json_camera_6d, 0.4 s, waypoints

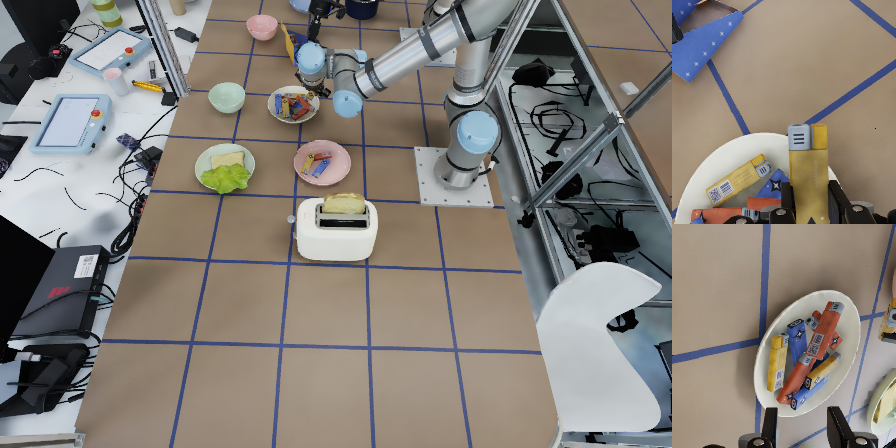R -101 -650 1314, -31 87 39, 10 44 -89, 34. L -80 -482 1274, -3 -9 100, 82 57 8, 25. Camera 999, 5 -49 -87
{"right": {"position": [-0.101, -0.650, 1.314], "rotation": [0.944, 0.240, 0.227, 0.104, 0.436, -0.894], "gripper": 0.034}, "left": {"position": [-0.080, -0.482, 1.274], "rotation": [0.573, -0.818, -0.053, 0.819, 0.568, 0.078], "gripper": 0.025}}

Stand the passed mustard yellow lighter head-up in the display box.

{"right": {"position": [-0.095, -0.633, 1.299], "rotation": [0.948, 0.263, 0.179, 0.072, 0.370, -0.926], "gripper": 0.035}, "left": {"position": [-0.086, -0.506, 1.279], "rotation": [0.368, -0.919, -0.143, 0.929, 0.359, 0.088], "gripper": 0.000}}
